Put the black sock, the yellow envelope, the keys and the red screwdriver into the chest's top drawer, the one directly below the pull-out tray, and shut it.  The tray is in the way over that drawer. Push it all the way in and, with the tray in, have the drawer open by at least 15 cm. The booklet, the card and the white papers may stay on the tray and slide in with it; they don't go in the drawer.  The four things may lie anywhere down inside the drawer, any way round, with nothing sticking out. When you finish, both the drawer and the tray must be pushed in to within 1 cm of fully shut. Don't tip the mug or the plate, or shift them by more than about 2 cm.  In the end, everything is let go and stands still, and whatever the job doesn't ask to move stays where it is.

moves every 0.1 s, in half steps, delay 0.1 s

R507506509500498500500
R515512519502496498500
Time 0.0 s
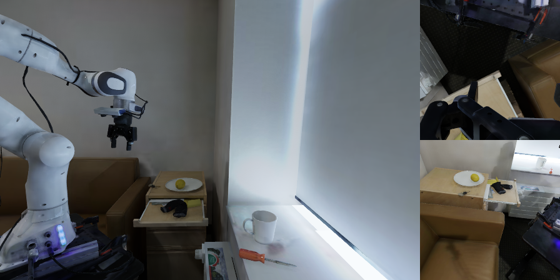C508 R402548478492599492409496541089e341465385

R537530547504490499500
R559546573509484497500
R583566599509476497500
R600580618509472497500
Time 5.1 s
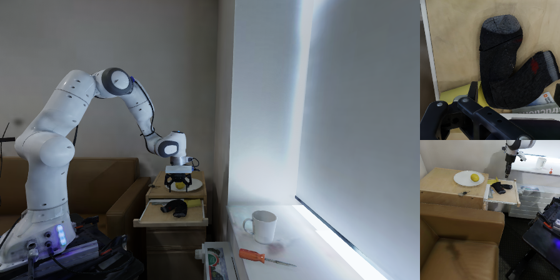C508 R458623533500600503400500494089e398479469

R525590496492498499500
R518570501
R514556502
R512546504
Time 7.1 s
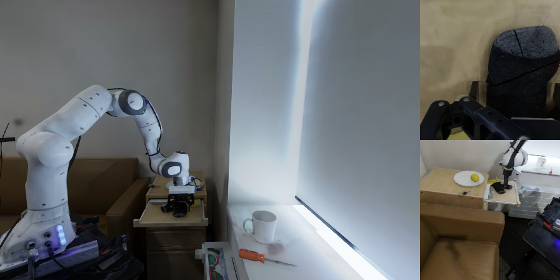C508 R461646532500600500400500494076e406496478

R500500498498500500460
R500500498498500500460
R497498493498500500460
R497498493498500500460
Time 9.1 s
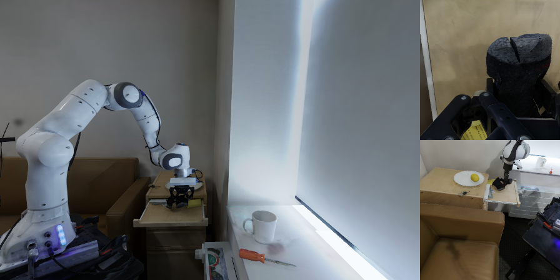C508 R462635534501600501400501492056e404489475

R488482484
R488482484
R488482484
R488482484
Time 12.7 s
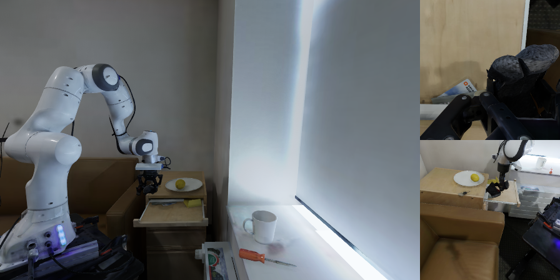C508 R409620542500600496400499493056e378471470

R351500540508500499490
R355500541508500499490
R359500542508500499490
R380508539506500499490
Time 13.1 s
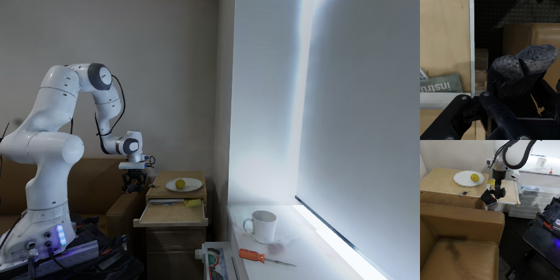C508 R386620546500600497400499493056e370470470

R397514536506500499490
R430530531506502499490
R455544529506502499490
R477560527506502499490
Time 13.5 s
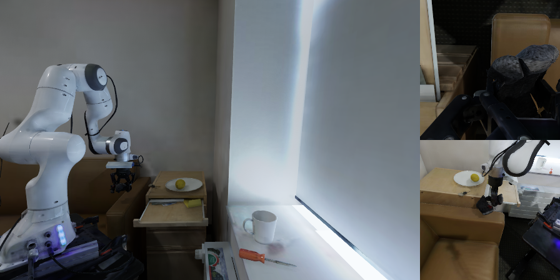C508 R372621548500600497400500493056e365471472

R490570527506500499490
R497576528506500499490
R497576530506500501490
R497568532506500501490
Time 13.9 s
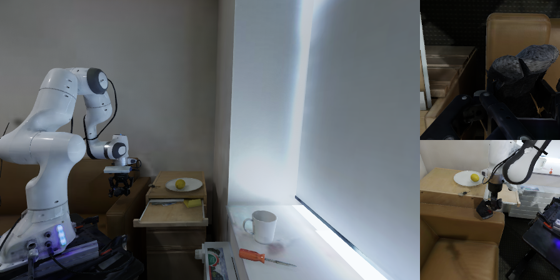C508 R371628547501600497400501493056e364474476

R496560534506500501490
R496544534506500501490
R497530532508500501490
R497522532508500501490
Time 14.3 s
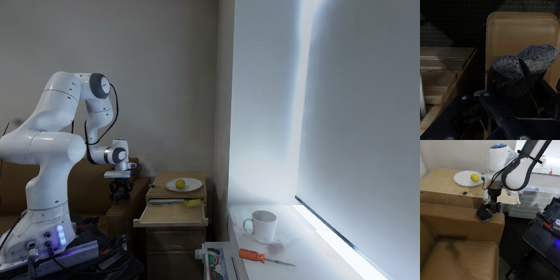C508 R371634547501600497400501493056e364478479

R497518530508500501490
R497516528506500503490
R495516528506500503490
R495516528506500503490
R498516526506500503490
R498518526506500503490
R498518526
R498518526
R498518526
R498518526
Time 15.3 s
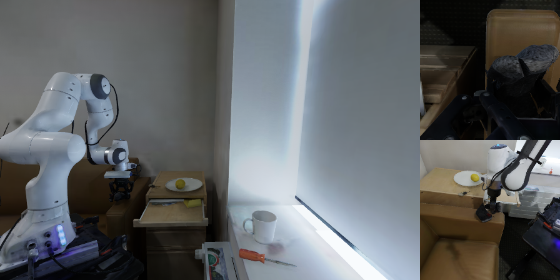C508 R371634548501600498400501493056e364479480

R498516522
R499514516
R501508508
R499502506
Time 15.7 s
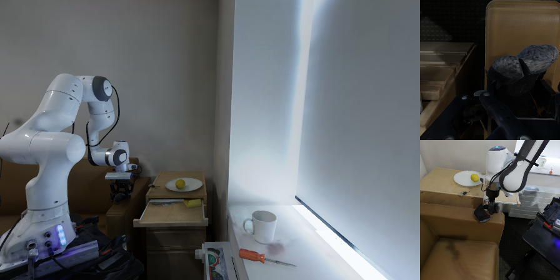C508 R371636551500600499400500494056e365480481

R499498504
R497498504
hold
R498498502500500500534
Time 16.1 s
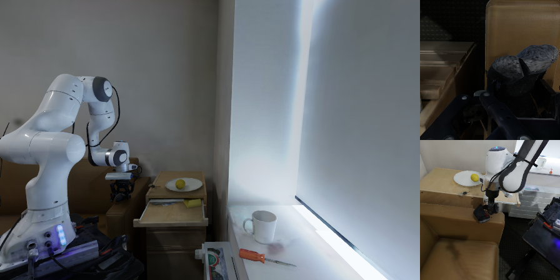C508 R371636551500600499400500493056e365481482

R500498500500500500534
R500498500500500500534
R500498500500500500526
R500500500500500500516
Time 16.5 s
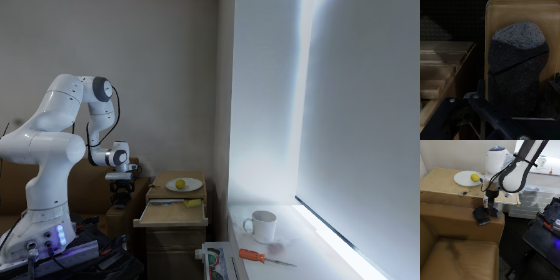C508 R371636551500600499400500493083e365481482

R500500500500500500507
R500486500
R500474500
R502438498
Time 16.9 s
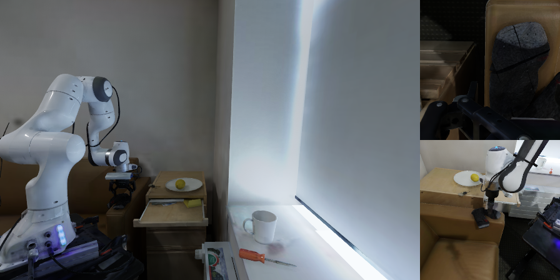C508 R371636552500600500400500493090e365480481

R507402497
R532386491498510498500
R556382483496518497500
R601412476493532495500
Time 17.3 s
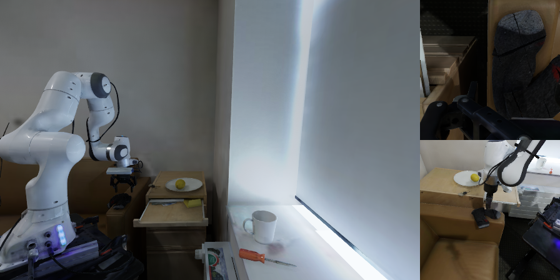C508 R374625555500600502400501497090e366476477

R632442471491544494500
R658470474491552494500
R670486479491556494500
R670492490491558494500
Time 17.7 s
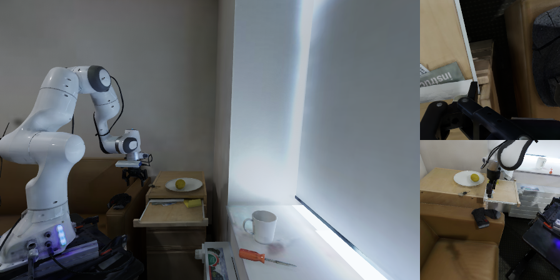C508 R396618553504600500402504520090e370473473

R668498499491560494500
R665502505490560496500
R665504509490562496500
R666506511490562496500
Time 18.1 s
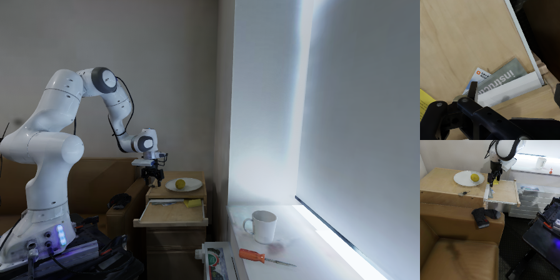C508 R423617552507600496413508548090e377476476

R668506514492562497500
R668506516492560497500
R667506518492560497500
R659506518492558497500
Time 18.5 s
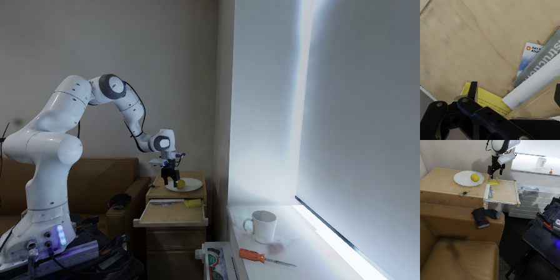C508 R446617552508599492429511569090e384483480

R649506521492554497500
R624506521492546497500
R604506521494540499500
R570506520496530499500
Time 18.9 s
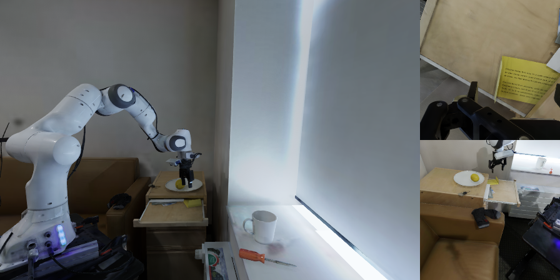C508 R471618553508599487451515586090e393494485

R548502518496522501500
R522500516496512501500
R506496513495508503500
R496494510497504504500
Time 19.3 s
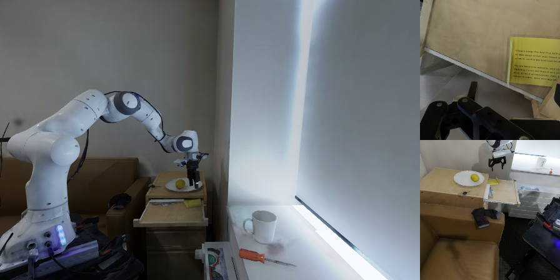C508 R478619554508599486458516589090e397500487

R493494505
R493492503
R494492501
R494492501
R492492501
R492492501
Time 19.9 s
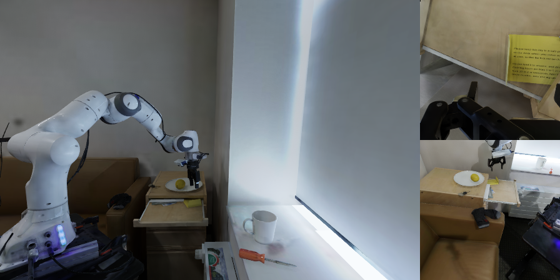C508 R478619555508599486458516590090e397501487

R494494501
R496494499
R496496499
R496496499
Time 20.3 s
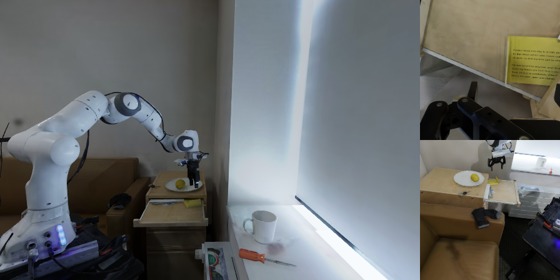C508 R478618555506599486459516590090e397501487

R498496502
R496498501
hold
hold
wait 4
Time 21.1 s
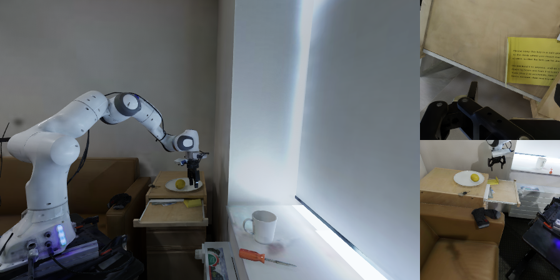C508 R477618555506599485459516590090e397501487

hold
R502514498500500500460
R505528497500500500460
R505556493500500500460
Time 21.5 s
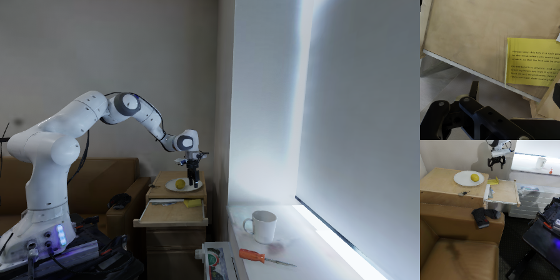C508 R477619555506599485459516590076e397503488

R510578491500500498466
R513580494502498498477
R516574499505498497487
R516562503507498497500
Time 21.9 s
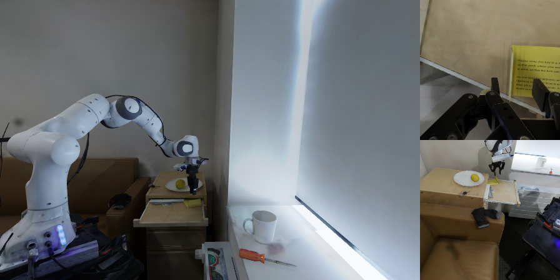C508 R477628552505598482459518590044e398506489

R513552506506498499500
R511548508508498499500
R511548510508498499500
R511544510508498499500
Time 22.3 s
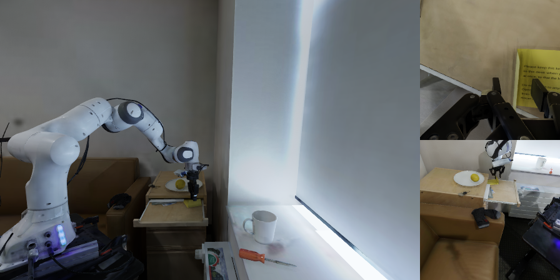C508 R477636551506598482460519589043e399511490

R511540510508498499500
R510528512508498499500
R508516513508498499500
R508508515508498499500
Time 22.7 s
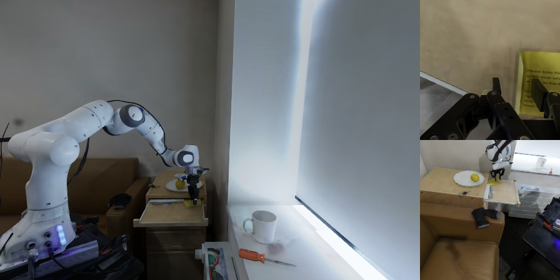C508 R478641550506598481460519589043e400514491

R506504515508498499500
R506504513508498499500
R504504513508498499500
R504506511508498499500
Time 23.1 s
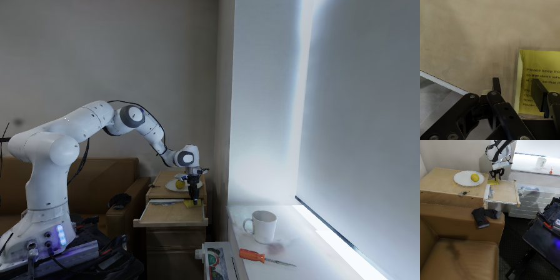C508 R478641551506598482460519590043e400515491

R504506511508498499500
R504506511508498501500
R504506511508498501500
R504506511508498501500
R504506511506498499500
R502506511506498499500
R503504509506498499500
R503504507
R503502507
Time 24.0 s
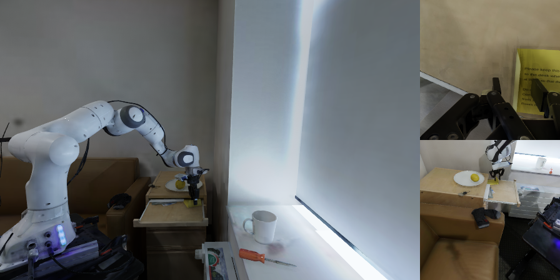C508 R478641551506598483460518590043e400515491

R503502505
R503502505
R503504505
R501502504
R501502504
R501502504
R501502504
R501502504
hold
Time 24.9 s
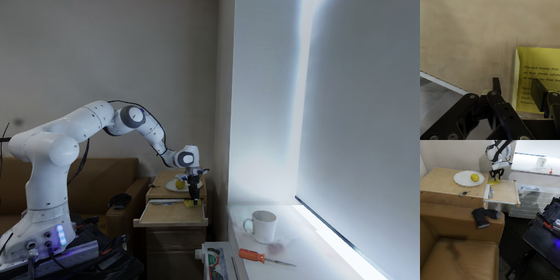C508 R479641552507598484460517590043e401515491

hold
hold
R499500496
R497498495
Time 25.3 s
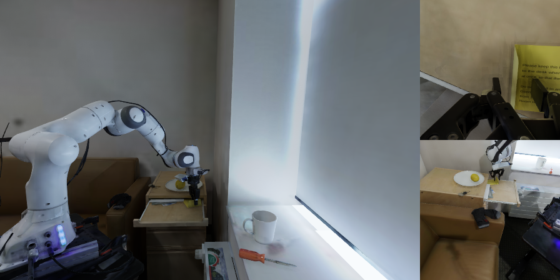C508 R479642552507599486459516590043e401515490

R496498497
R498496498
R498496498
R498496498
R498496498498500500460
R499496496498500500460
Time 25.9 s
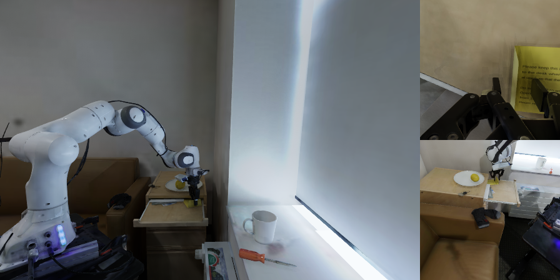C508 R479642552507599486459516590040e401515490

R499496496498500500460
R499496496498500500471
R499496496498500500482
R499496496498500500492
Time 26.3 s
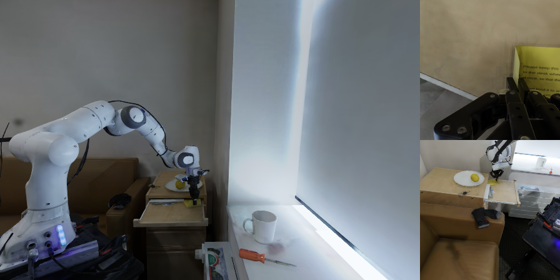C508 R479642552507599486459516590006e401515490

R497496479498502500500
R496494463498506500500
R491494430498510500500
R490492403498516500498
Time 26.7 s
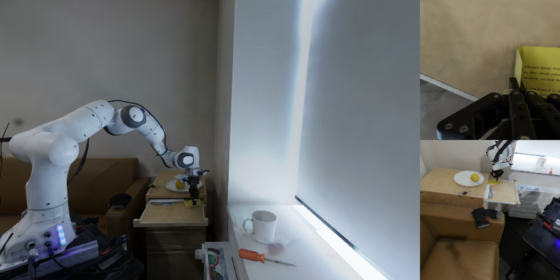C508 R479642550507599485460516590003e401513490

R485492384498520500498
R480490373500522502498
R477490372500524502498
R474488374502526502498
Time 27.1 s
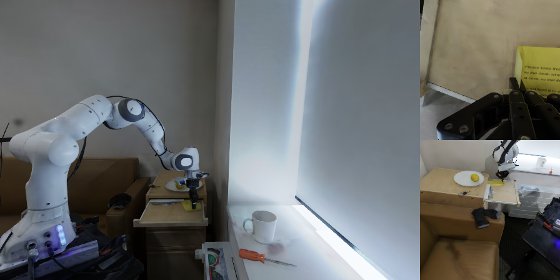C508 R479642534506599484467517593003e401505487

R476466399502522500498
R478446423502518500498
R470414459502514500498
R464388484504512501498
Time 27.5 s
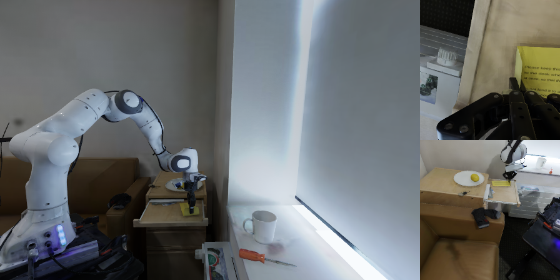C508 R477638521504599483473517595003e399496483

R420396507502512500498
R375414518500514500498
R328436524498518502498
R301452528498520502498
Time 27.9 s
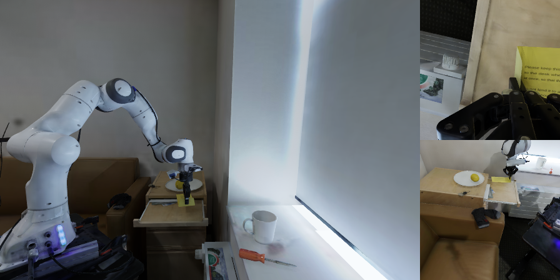C508 R467627524504599486476515596002e392486480

R295456529498520502498
R299454528498522500498
R308454533498522498498
R315454538500522498498
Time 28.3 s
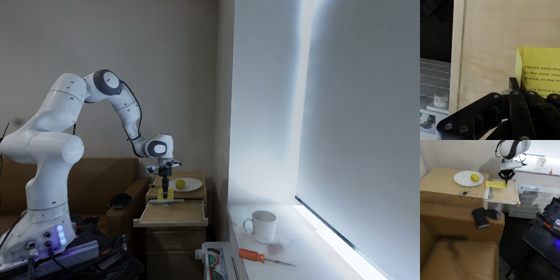C508 R432622533501599485483515597002e376477477

R326462560500520498498
R333468578500518498498
R349480607498516500498
R363490629496512499498
